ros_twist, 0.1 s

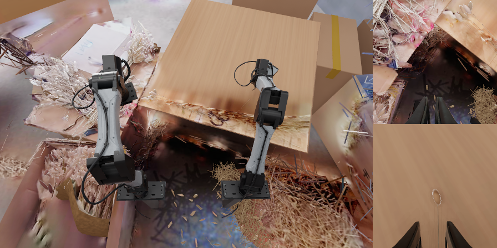R 579 -410 538, 51 -48 -72, -70 -71 -3, 24. L 306 270 769, 40 5 -91, 33 -94 9, 9. Camera -177 44 1455, 47 -1 -88, -1 -100 1

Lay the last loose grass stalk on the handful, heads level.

right_twist: {linear: {x: -0.003, y: 0.000, z: -0.023}, angular: {x: 0.00, y: 0.06, z: 0.00}}
right_gripper: {position: 0.024}
left_twist: {linear: {x: 0.000, y: 0.000, z: 0.000}, angular: {x: 0.00, y: 0.00, z: 0.00}}
left_gripper: {position: 0.008}
